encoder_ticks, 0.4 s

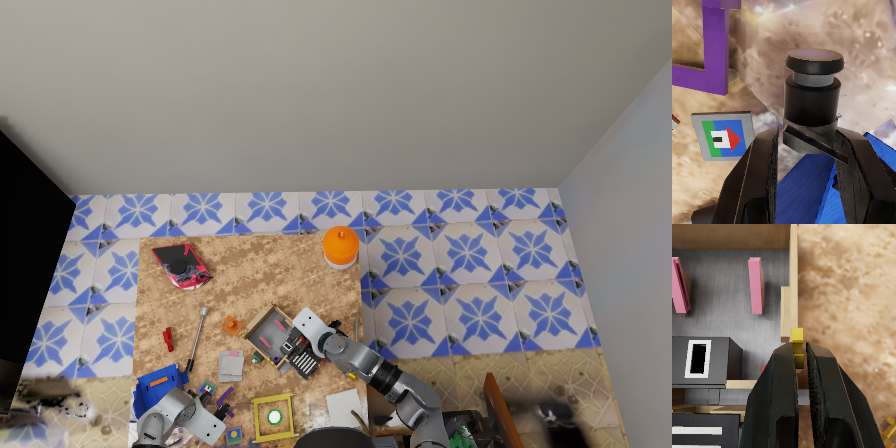R joints -54 -14 47 16 47 48 -9, 333 66 60, 48 52 -71, 74 -67 1, 5. L joints 6 70 -2 0 35 -34 -67, 156 300 34, 1 1 -100, -81 58 -1, 24. Camera 73 13 1146, 44 -3 -90, -3 -100 2
1430,1892,2583,2225,2582,2593,1947,5,2116,2848,2028,2047,2446,1662,1285,24

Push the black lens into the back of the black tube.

1430,1892,2584,2224,2583,2594,1941,20,2109,2852,2030,2049,2434,1663,1275,0
